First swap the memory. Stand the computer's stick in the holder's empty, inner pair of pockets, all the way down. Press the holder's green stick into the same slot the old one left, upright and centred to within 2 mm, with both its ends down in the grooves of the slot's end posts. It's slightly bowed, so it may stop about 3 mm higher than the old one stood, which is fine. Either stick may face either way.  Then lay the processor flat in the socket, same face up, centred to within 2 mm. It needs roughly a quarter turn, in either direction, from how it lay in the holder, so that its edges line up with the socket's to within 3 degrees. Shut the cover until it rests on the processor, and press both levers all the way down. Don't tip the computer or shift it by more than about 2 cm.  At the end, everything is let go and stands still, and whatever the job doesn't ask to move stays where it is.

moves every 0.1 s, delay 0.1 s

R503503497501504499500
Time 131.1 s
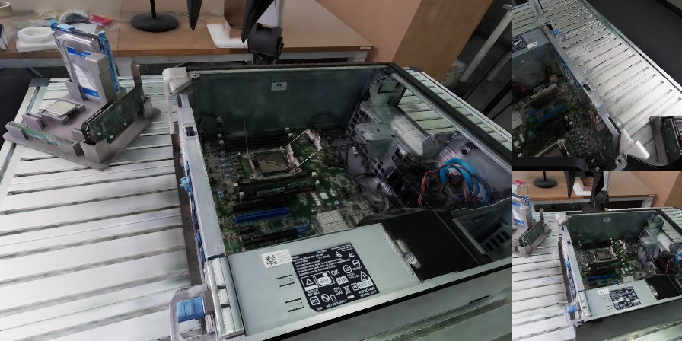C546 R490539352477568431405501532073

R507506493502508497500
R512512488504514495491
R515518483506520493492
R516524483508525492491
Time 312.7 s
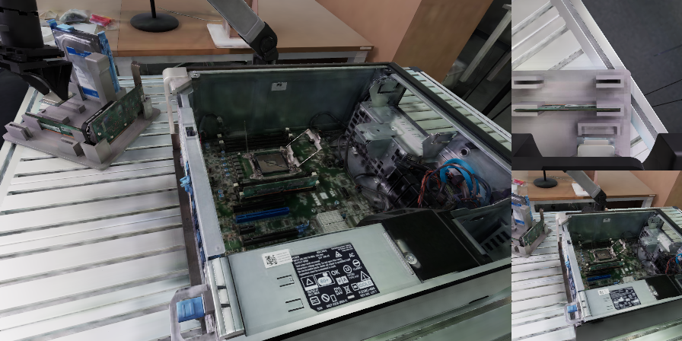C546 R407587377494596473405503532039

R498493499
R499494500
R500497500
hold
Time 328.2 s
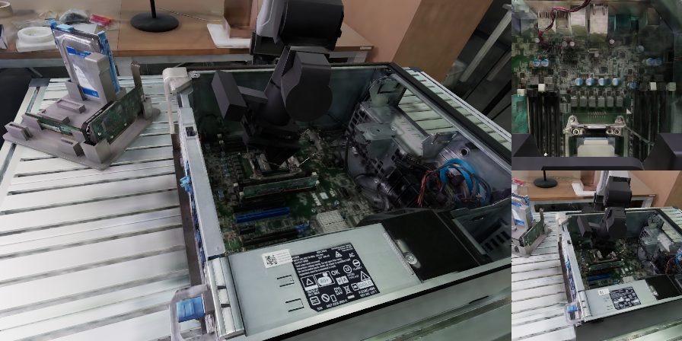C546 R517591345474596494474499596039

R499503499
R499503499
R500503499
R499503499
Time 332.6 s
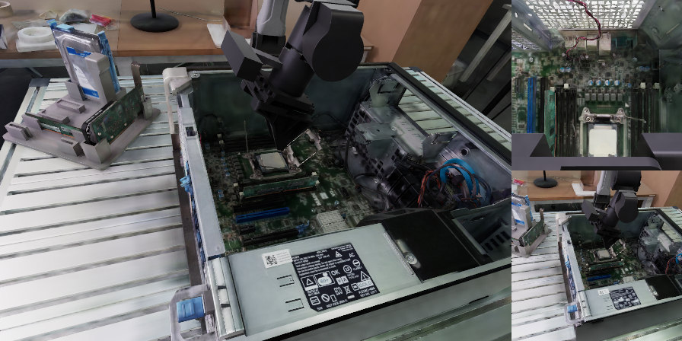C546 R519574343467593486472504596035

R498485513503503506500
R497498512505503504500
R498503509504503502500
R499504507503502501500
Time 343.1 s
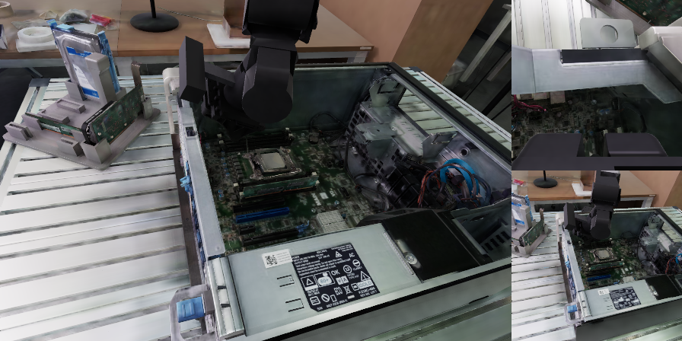C546 R500584350458589516485475596000

R536480515
R535491516
R533498516498503500500
R528504513497504500500
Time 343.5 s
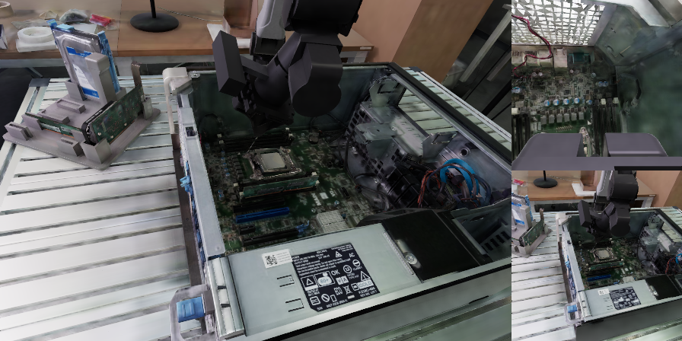C546 R512583353455588516482474595000

R524505509496504499500
R519503503495504499500
R515503498494503499500
R512503496494503498500
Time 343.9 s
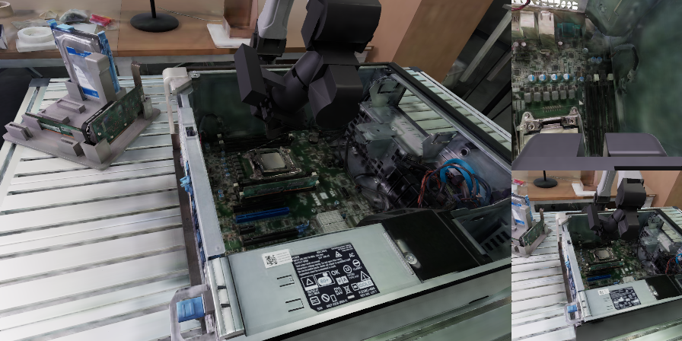C546 R517587357455587517483473595000

R510504497495502498500
R509504497496502498500
R508501497496501499500
R508502497497501499500
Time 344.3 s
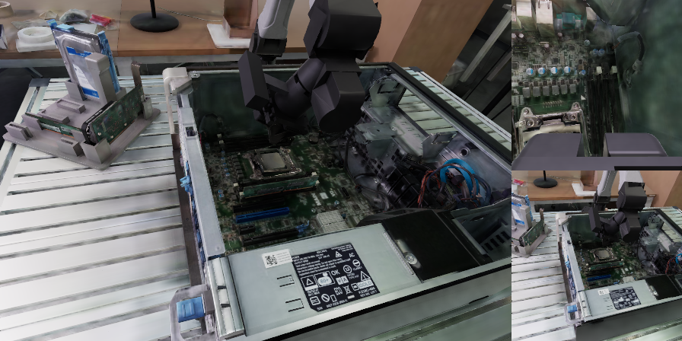C546 R519590357455588516484475596000

R507503498
R506504498
R506505499
R506504500
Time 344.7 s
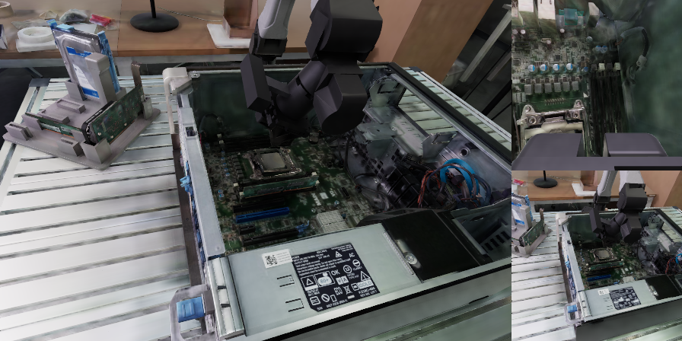C546 R519591357455588515484476596000

R505504500
R505504500
R506504500
R506504500
R505504500
R505504500
R506504500
R506492499
R506479497
R507460490495500497514
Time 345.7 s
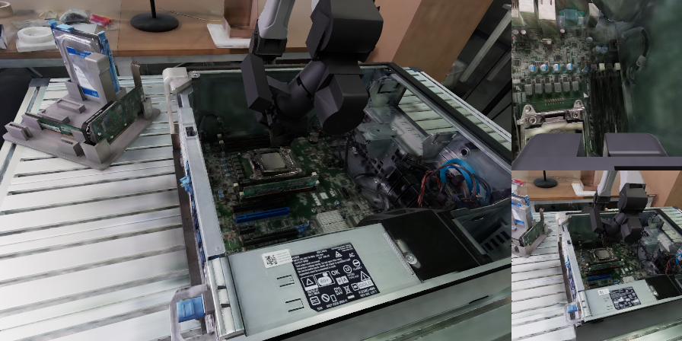C546 R519591357455588515484476596000

R508441484490497496510
R507430480485494495523
R506423481481492494509
R505431485483492494515
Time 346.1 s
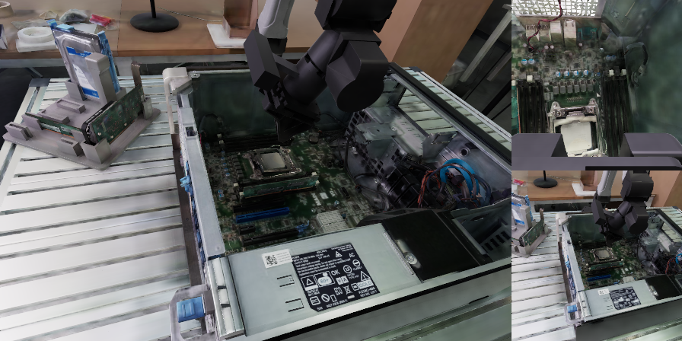C546 R521576349457590502481488597026

R503444490487492495505
R503465497493494496500
R503478502497496497500
R502483503498498498500
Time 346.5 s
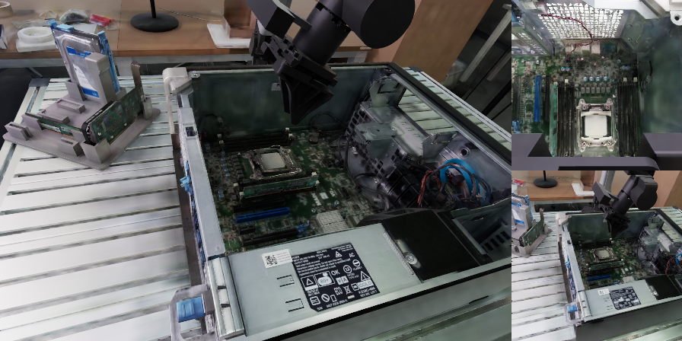C546 R522567346460591492475498597030

R502483503498498498500
R501483503498499498500
R501483502497499498500
R501484502497499499500
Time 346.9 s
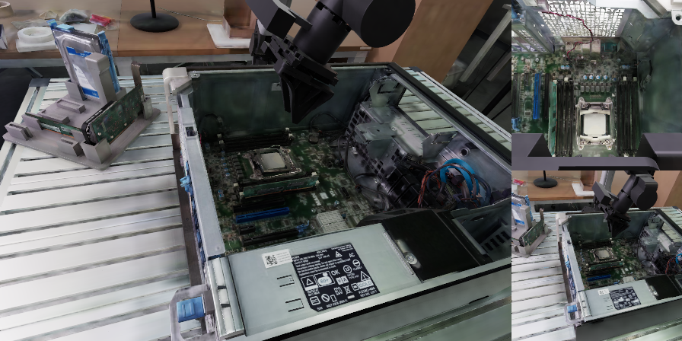C546 R522566347461592492474498596030

R500487501
R500493501
hold
R500503501
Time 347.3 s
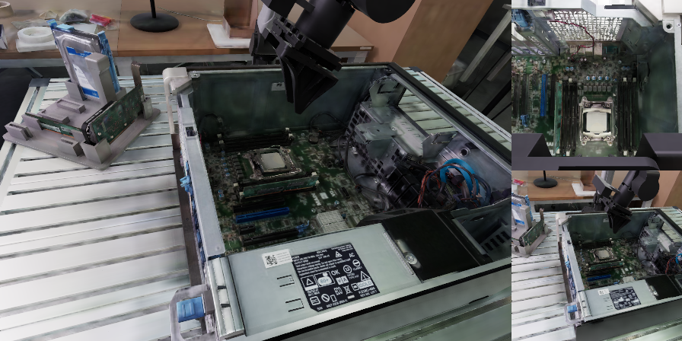C546 R522562347462592488473501596030

R500503500
R500503500
R500503500
R500503500
R500503500
R500503500
R500502500
R500502500
R500502500
R500502500
R500502500
R500502500
R500502500
R500502500
R500502500
R500502500
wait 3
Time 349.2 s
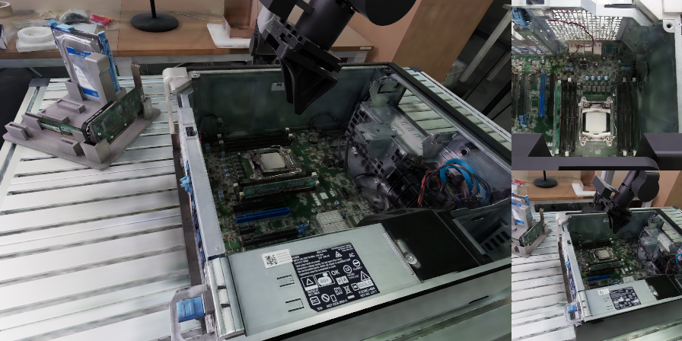C546 R522562347462592489473500596030

hold
hold
hold
hold
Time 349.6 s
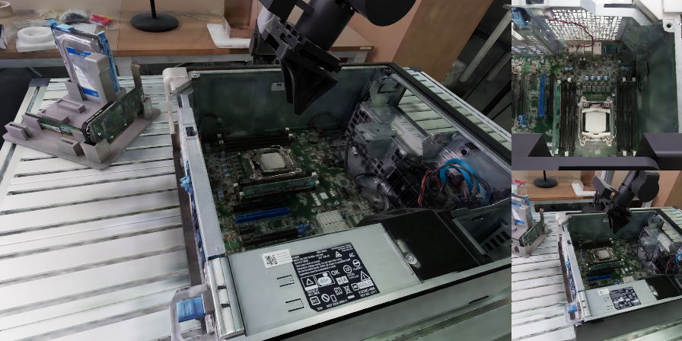C546 R522562347462592489473500596030

hold
hold
hold
hold
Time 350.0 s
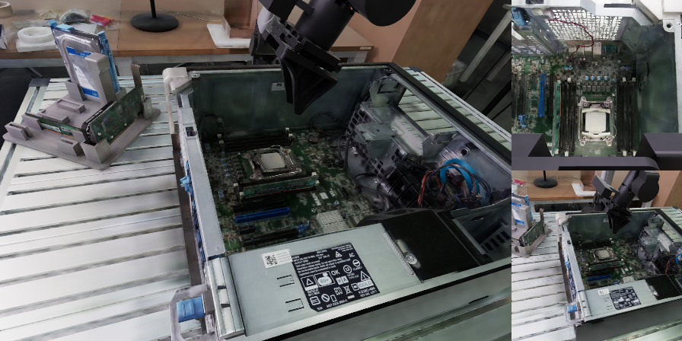C546 R522562347462592489473500596030

done
